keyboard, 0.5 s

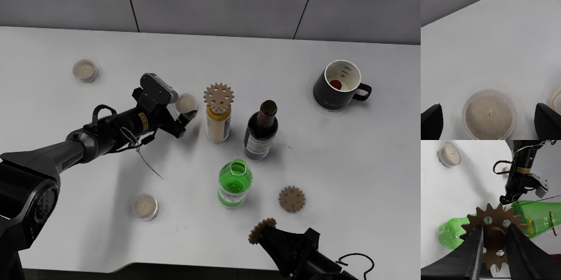R 99 687 70, -74 33 59, 5 -85 53, 19. L -72 807 384, 56 59 58, 71 1 -70, 78. Camera 865, 0 94 34, 100 0 0

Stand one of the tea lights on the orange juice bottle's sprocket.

R> a33 r59 s20 i21 q13 j4 x19 L> d1 f22 w3
